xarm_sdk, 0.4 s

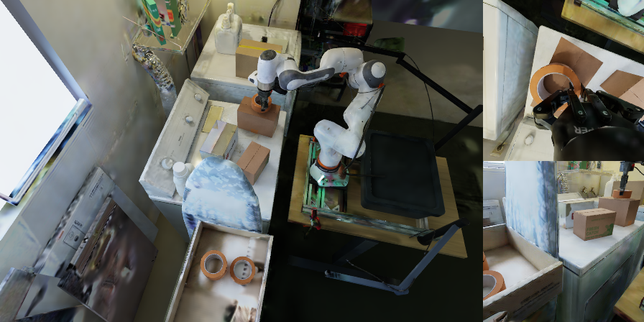R 402 -153 192, 1 -2 -100, -34 94 -2, 20. Camera 277 834 1257, 13 -50 -85, -97 -24 -1
arm.set_servo_cartesian([402.4, -153.5, 192.4, -178.6, 0.2, -160.3])
arm.set_gripper_position(192)

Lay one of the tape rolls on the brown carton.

arm.set_servo_cartesian([409.4, -136.9, 182.2, -180.1, 1.9, -156.9])
arm.set_gripper_position(0)
